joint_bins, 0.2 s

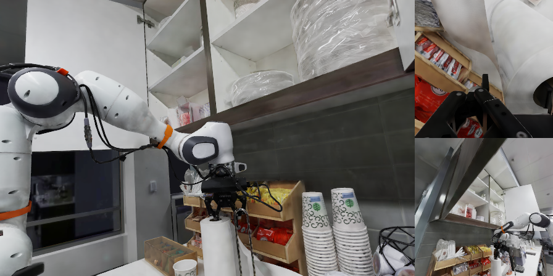R joints 3 -1 -18 -120 13 127 -61, 565 -116 262, 17 14 -98, -61 79 1, 56. Camera 15 -633 447, 68 72 15, 73 -68 -9

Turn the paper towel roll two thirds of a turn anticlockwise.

128 128 128 128 128 128 128 163
